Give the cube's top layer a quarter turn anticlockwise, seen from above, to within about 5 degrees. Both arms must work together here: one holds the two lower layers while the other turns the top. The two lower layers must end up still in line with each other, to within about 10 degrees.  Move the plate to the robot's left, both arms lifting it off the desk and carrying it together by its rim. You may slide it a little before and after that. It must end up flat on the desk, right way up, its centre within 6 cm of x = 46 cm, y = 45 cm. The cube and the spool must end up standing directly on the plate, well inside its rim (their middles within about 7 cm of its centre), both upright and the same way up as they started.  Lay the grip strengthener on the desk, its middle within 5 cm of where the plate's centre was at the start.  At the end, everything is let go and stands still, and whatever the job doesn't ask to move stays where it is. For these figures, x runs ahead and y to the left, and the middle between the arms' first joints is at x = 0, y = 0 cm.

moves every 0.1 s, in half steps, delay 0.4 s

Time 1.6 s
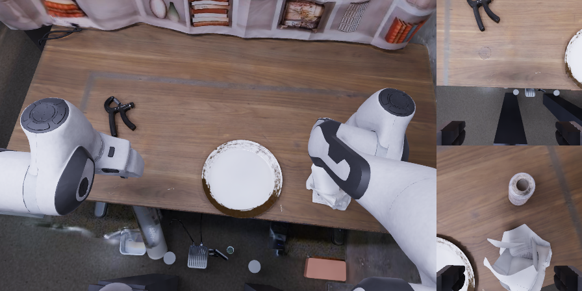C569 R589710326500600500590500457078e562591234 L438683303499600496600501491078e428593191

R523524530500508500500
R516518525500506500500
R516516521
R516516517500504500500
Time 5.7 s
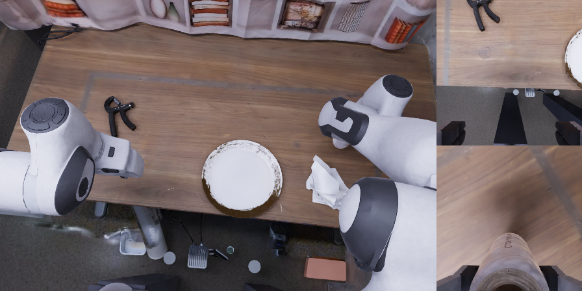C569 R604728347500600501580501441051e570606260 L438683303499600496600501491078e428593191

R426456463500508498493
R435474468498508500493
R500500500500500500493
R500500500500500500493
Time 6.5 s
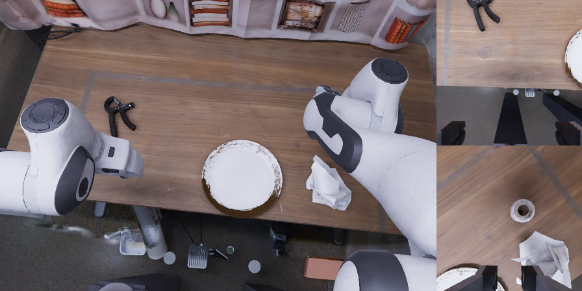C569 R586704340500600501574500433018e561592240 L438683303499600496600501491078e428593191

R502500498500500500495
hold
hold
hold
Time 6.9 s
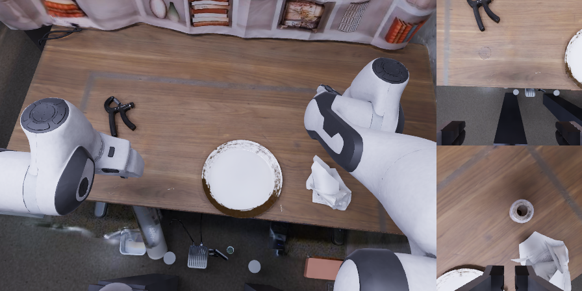C569 R585704339500600500574500432006e561593240 L438683303499600496600501491078e428593191

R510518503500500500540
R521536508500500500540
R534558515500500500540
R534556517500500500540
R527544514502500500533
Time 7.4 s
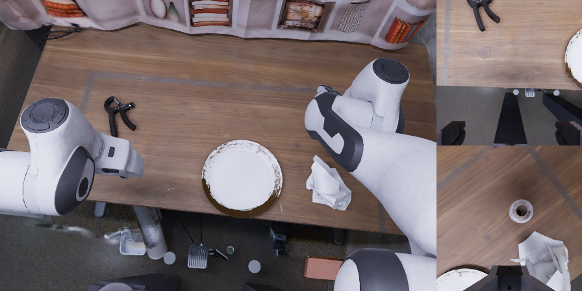C569 R585704339500600500574500432006e561593241 L438683303499600496600501491078e428593191

R517528508502500502516
R515524507
R515522509
R515520509
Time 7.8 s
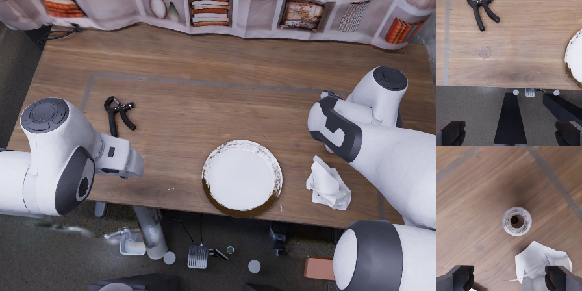C569 R591715341501600500573499432069e563597248 L438683303499600496600501491078e428593191

R509516507
R509512505
R509514505
R509514505
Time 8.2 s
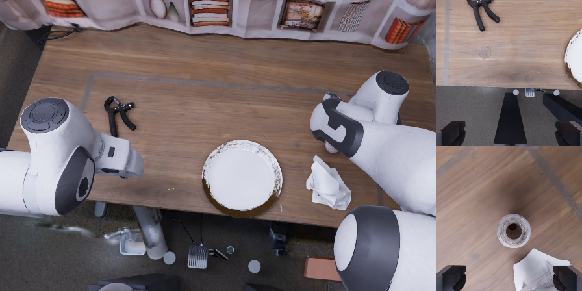C569 R594720342500600501573500432076e565599252 L438683303499600496600501491078e428593191

R509514505
R507510505
R502506504
hold
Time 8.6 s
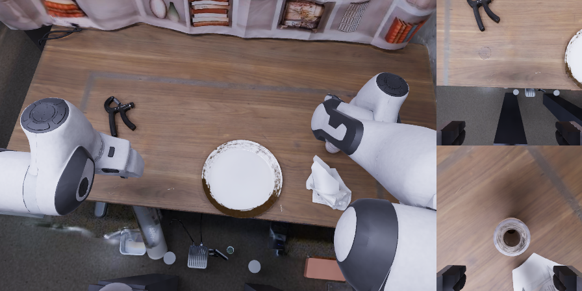C569 R596723343500600500573500432076e566600254 L438683303499600496600501491078e428593191

hold
hold
hold
R509514511
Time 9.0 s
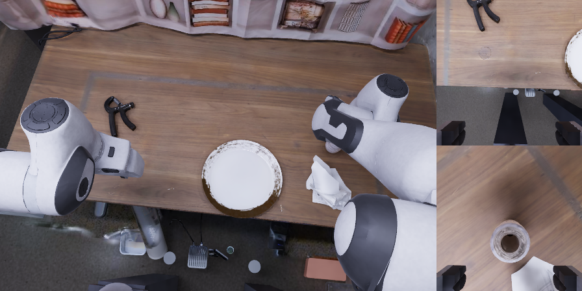C569 R597724343500600500574500432076e566602256 L438683303499600496600501491078e428593191

R518530520
R516546519
R507548509
R498542500
R500540500
R502532500
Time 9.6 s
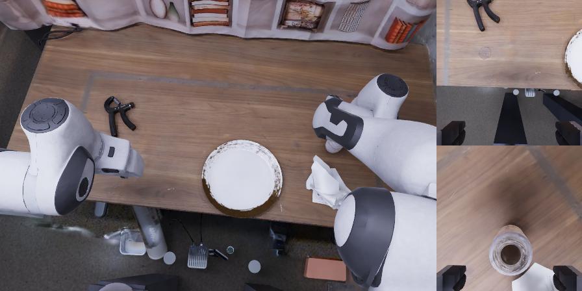C569 R599728346500600501573500432076e567604259 L438683303499600496600501491078e428593191

R500520502
R500504502500500500494
R500498502500500500494
R500500500500500500489
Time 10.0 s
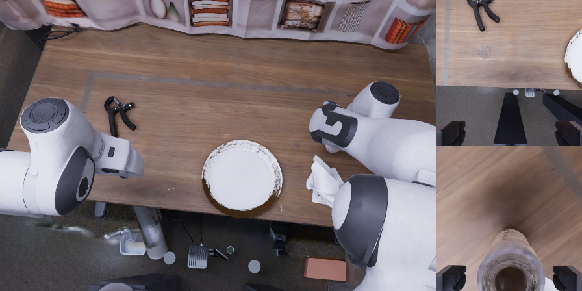C569 R599737346500600500573500432076e569608264 L438683303499600496600501491078e428593191

R500500500500500500489
R500500500500500500489
R500500500500500500489
R500500500500500500489
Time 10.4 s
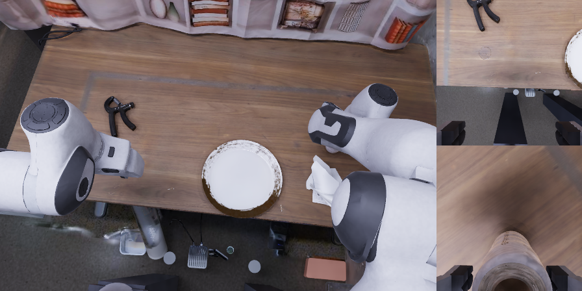C569 R599739346500600501573501432065e569610265 L438683303499600496600501491078e428593191

R500500500500500500494
R500500500500500500494
R500478500500500500494
R500456500500500500504
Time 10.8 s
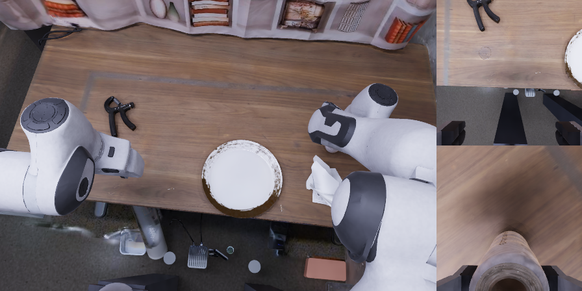C569 R599739346500600501573501432050e569610265 L438683303499600496600501491078e428593191

R496420496498502500500
R491404491498504498500
R475398486500506498500
R462402481500506498500
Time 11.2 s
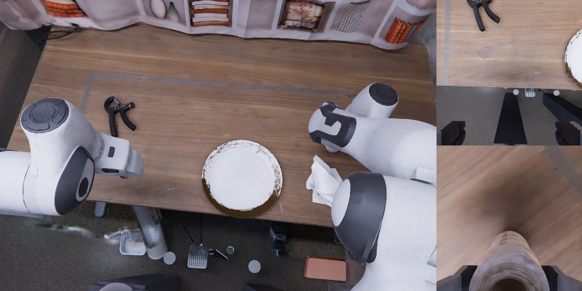C569 R599737347500600501573501432050e569608264 L438683303499600496600501491078e428593191

R443414471498506500500
R433422466498508500500
R431448466500506498500
R437466470500504498500
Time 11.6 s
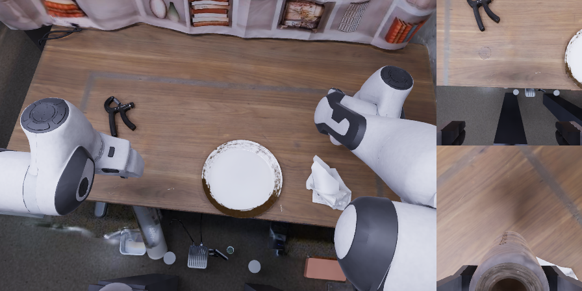C569 R596717345500600501571501430050e565600253 L438683303499600496600501491078e428593191

R443476471500504498500
R466484483
R462486479500504500500
R451492474
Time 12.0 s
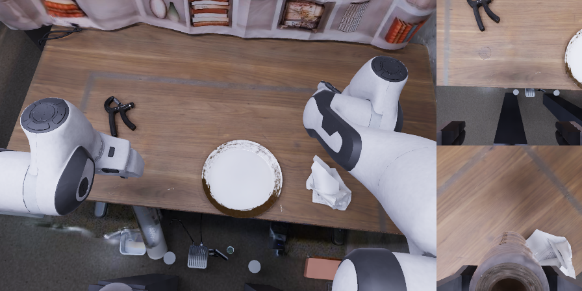C569 R583703340500600500568500427050e560592240 L438683303499600496600501491078e428593191

R431488468500504500500
R456488480
R464494481
R456500478500504500500
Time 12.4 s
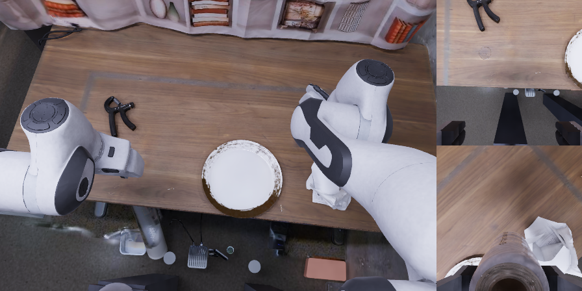C569 R574701335500600500567500425050e558590234 L438683303499600496600501491078e428593191

R429496468
R454494478
R464498481502502500500
R454502480500504500500
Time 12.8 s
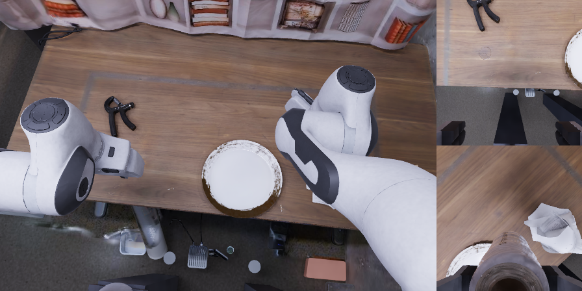C569 R563699331500600500565500424050e556589228 L438683303499600496600501491078e428593191

R429502470
R454498480
R466504481502504500500
R456510478502506500500
